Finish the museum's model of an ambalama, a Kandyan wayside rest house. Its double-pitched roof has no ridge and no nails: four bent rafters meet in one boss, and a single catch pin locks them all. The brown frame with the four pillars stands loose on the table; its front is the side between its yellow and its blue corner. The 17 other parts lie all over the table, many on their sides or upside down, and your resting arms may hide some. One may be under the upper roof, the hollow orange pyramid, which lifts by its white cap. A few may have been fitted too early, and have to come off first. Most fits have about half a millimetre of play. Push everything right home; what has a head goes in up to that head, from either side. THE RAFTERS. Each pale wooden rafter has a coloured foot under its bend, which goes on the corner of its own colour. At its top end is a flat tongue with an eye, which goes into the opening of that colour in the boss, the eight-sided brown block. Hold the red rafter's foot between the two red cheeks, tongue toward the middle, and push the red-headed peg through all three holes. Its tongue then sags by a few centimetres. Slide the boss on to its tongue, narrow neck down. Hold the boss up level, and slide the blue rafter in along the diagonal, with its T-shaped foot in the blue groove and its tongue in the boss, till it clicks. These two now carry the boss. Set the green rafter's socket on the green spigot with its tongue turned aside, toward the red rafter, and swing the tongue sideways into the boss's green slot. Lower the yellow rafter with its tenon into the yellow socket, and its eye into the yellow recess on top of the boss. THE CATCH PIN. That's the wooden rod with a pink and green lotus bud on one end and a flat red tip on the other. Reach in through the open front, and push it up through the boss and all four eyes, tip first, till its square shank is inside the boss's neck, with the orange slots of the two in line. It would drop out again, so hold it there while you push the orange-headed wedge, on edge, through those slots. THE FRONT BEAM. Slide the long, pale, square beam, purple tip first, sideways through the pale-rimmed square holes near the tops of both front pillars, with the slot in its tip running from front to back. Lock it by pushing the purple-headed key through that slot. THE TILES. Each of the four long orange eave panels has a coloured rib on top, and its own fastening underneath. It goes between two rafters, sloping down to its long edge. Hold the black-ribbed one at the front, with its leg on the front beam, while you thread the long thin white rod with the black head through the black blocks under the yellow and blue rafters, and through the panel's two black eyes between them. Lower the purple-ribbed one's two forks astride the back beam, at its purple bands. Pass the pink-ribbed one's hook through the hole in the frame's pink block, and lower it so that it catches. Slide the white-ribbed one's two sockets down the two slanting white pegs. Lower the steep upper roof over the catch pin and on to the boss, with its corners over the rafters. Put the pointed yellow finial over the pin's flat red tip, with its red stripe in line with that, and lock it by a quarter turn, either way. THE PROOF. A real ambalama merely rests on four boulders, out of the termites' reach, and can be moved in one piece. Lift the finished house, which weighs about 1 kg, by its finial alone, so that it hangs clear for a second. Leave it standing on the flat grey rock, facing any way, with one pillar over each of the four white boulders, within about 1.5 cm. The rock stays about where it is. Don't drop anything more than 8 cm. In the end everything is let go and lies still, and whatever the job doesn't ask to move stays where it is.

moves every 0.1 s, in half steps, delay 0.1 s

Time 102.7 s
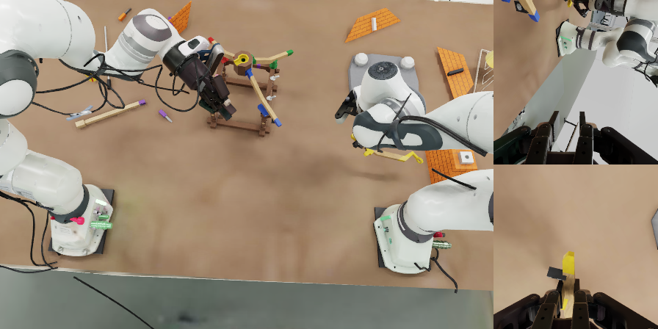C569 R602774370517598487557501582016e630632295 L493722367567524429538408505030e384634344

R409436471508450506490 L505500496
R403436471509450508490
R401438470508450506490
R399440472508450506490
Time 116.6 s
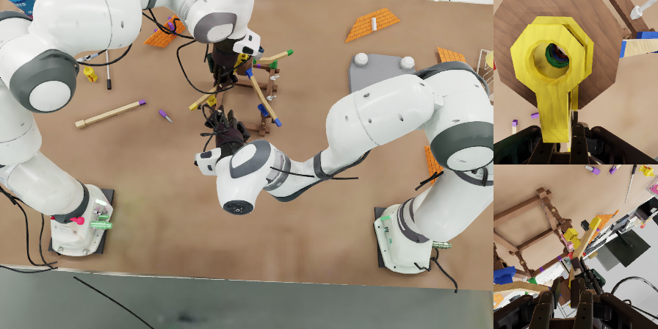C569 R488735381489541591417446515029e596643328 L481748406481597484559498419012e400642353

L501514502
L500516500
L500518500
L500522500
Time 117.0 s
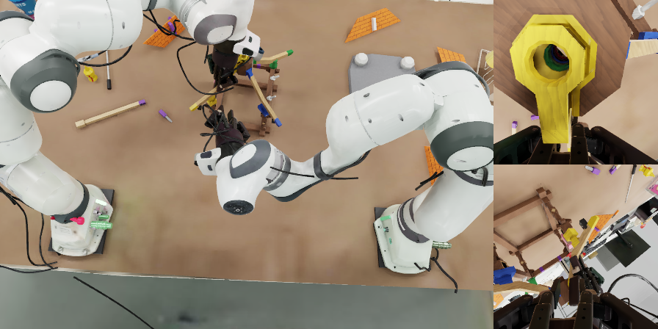C569 R488735381489541591417446515029e596643328 L481750406481597484559498419012e400642353

L501510502
hold
hold
hold
L500502503501500502514
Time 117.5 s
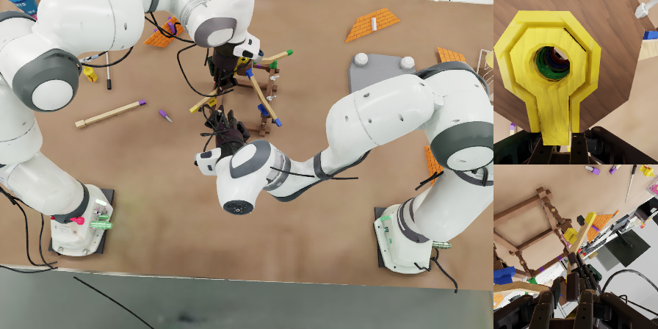C569 R488735381489541591417446515029e596643328 L481751406481597484559498419012e401643354

L500502503501500502511
L501502502500500500510
hold
hold
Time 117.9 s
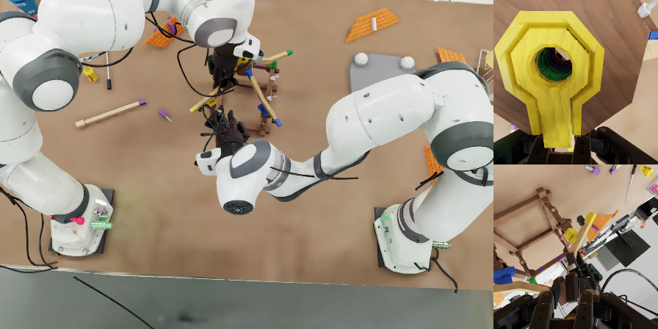C569 R488735381489541591417446515029e596643328 L481752407481597484559499419023e401643354

hold
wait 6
L501488502
L503478503
L504464505
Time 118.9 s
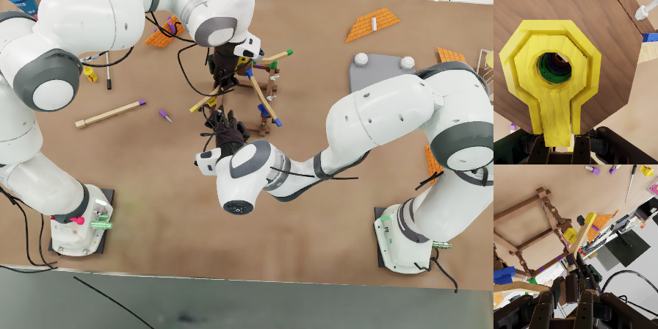C569 R488735381489541591417446515029e596643328 L481751407481597484559498419022e401643354

L504460505
L507452505
L508450506
L508450506
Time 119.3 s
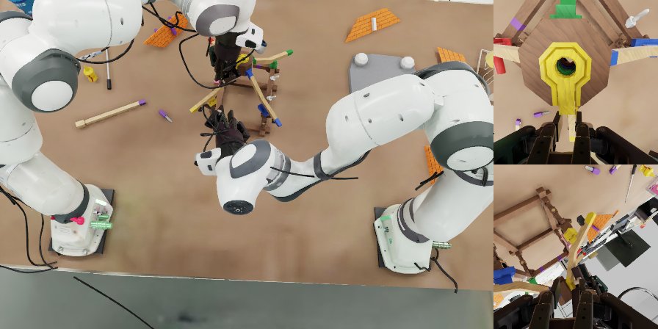C569 R488735381489541591417446515029e596643328 L483743408481597484559498419022e401643353

L507454505
L504476502
L500494500
L500506500
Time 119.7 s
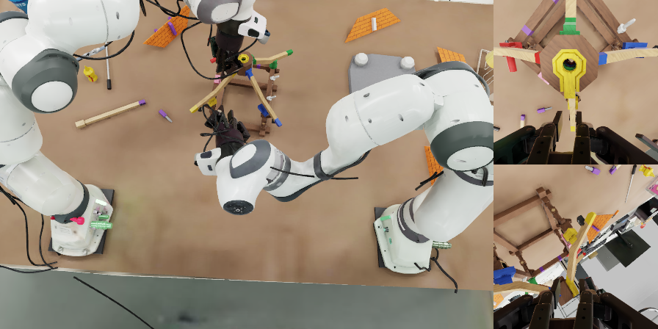C569 R488735381489541591417446515029e596643328 L484734409481597484559498419022e401643353

hold
hold
hold
hold
R523502502497506497516 L484490500495498494506
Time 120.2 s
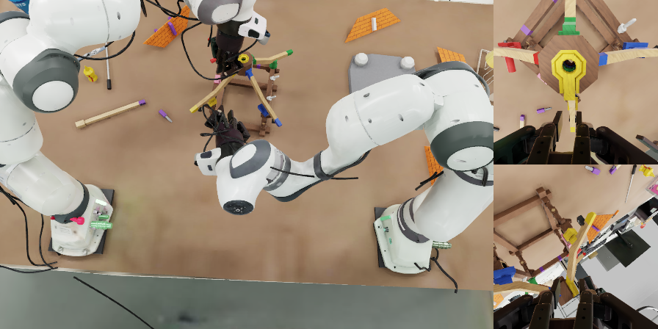C569 R488735381489541591417446515029e596643328 L484735409481597484559498419022e401643353

R543502506493514495516 L472480500488494489506
R589500510485524489513 L450460502477488478505
R618496512481532487500 L442450501469486471500
R637496512481532487500 L447444505464484465500
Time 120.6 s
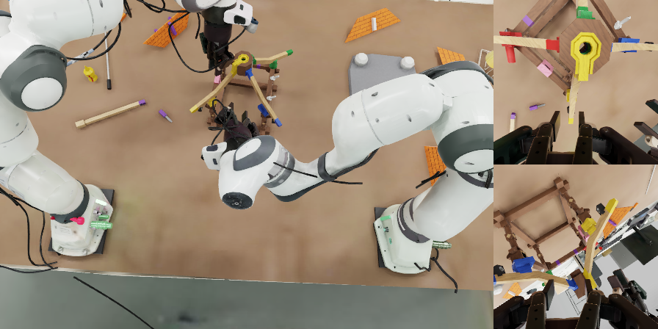C569 R497736383500545589417450525046e598642327 L479731410490596475562486423028e396640352

R630498510481526490500 L462442508464484465500
R631498511481526492500 L486440511462486466500
R629496513479526494500 L497436518463486468500
R627500510475530495500 L510430531462484466500
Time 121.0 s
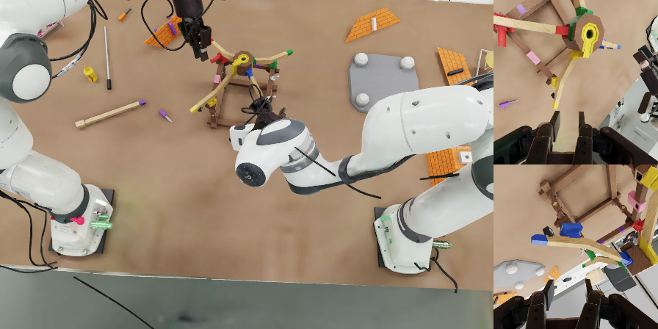C569 R529736386526557578423464552046e611635313 L471716412521583448562447442028e387638354

R625502511471534496500 L516430536464484465500
R624500512467534498500 L527426545464486465500
R624498512469532500500 L533426550463486468500
R625498511474528503500 L538424559462484469500
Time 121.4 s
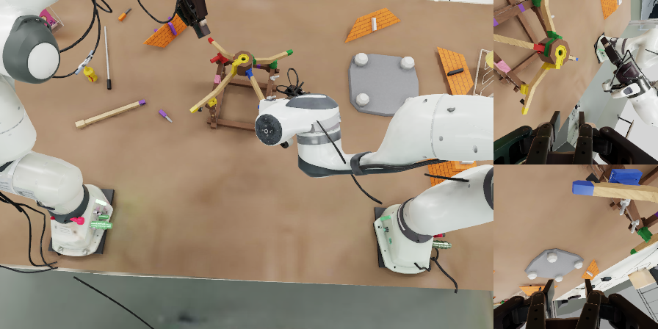C569 R556736389546570556439479576046e620633302 L475701421547557433550420467028e385645366

R623500511478524505500 L538426565462484466500
R624502512479522507500 L540426568464484465500
R624502512481522508500 L543430571463486468500
R622500513479524512500 L541442565469488471500
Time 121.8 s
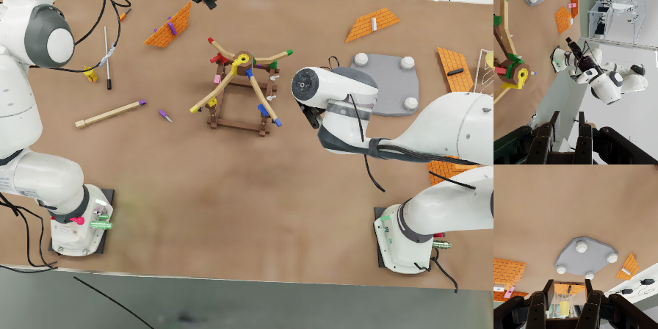C569 R584736392553578534455492589046e627633294 L483686435566524429531405497028e385656380

R621500515476526515500 L537452558473490476500
R622500516476528518500 L526466541482492484500
R619500516477528519500 L518474529488494489500
R618498514481524518500 L507486512493496495500
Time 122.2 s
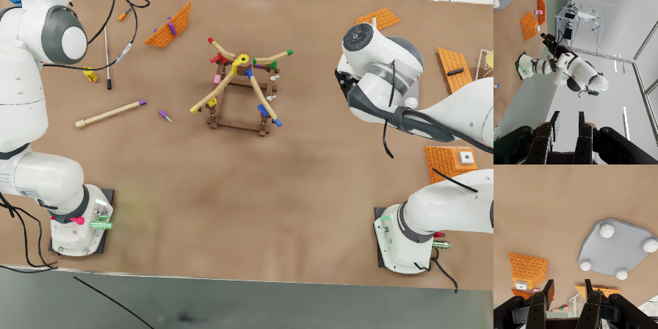C569 R611737396549586509476504597046e631633291 L490677446573500431515402515028e386667389

R619496516486520517500 L503496503
R619498516488518517500
R620500517491518518500
R619500522492520522500
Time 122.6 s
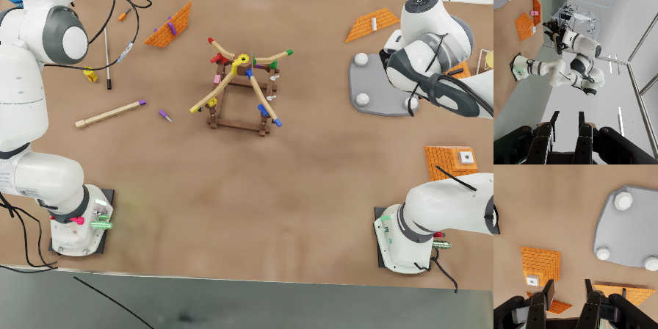C569 R638736398539592492491513599046e634633293 L491677447574498432513402518028e386668389

R617500523493522524500
R620498523495524525500
R620498523496526527500
R618498524498524525500
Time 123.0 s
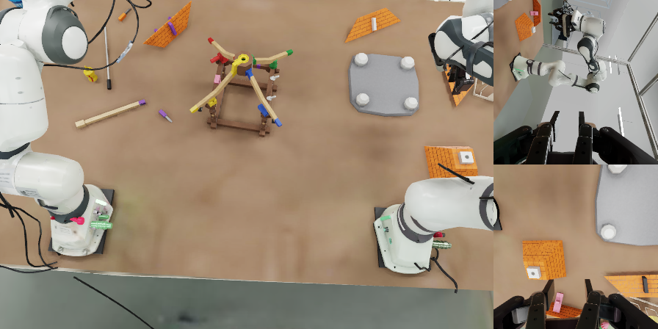C569 R665737402521596482507517598046e636632301 L491676446574498432513402518028e386668389

R621498525499520524500
R618498524501518520500
R621496525504516517500
R622496526507518518500
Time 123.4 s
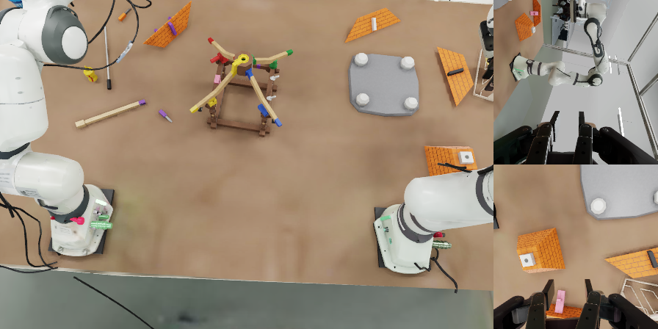C569 R688737405505598479519519596046e640632313 L491676446574498432513402518028e386668389

R620496526509520521500
R625496526512522521500
R624496528515524521500
R624496528515522519500
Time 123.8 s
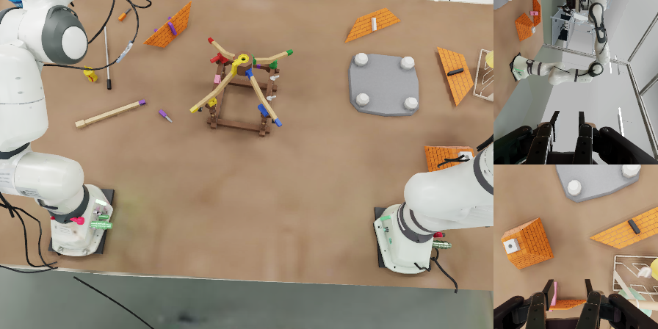C569 R718737409487598487533516593046e648638333 L491676446574498432513402518028e386668389

R624498528516520516500
R621510530515516511500
R618520527515514509500
R614538525514514507500
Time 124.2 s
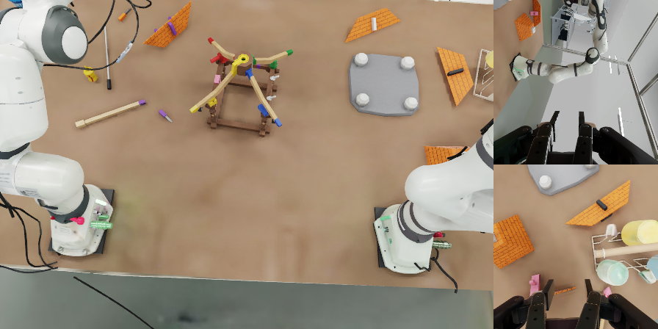C569 R744740413476597500546511588046e663649347 L491676446574498432513402518028e386668389

R610548526515514506500
R598566525515512506500
R590576524515512503500
R565588519513510503500
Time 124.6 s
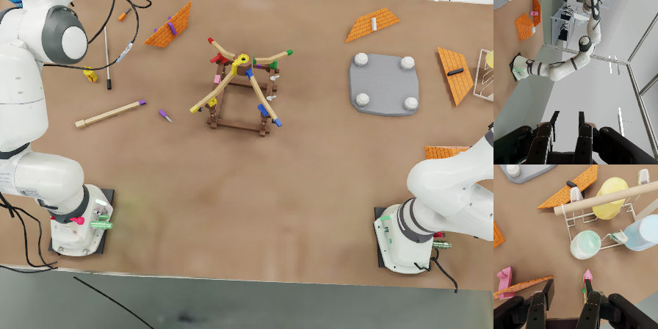C569 R766754417473595512555505583046e680665354 L491676446574498432513402518028e386668389

R548598517510508500500
R524594514506504498500
R513584513
R503554510
